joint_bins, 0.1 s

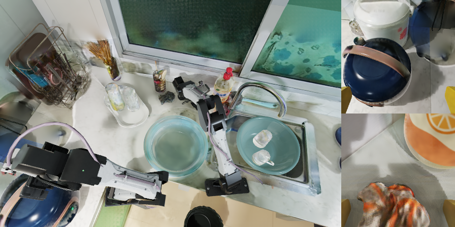R joints 19 142 110 -53 46 81, 497 -184 14, 29 -65 -70, -91 -42 2, 92. L joints 77 53 94 -79 0 0, 41 420 395, 17 79 -60, 98 -21 0, 94. Camera -120 31 972, 49 -3 -87, -8 -100 -1

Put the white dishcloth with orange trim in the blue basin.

128 128 128 128 128 128 240 128 128 128 128 128 128 255
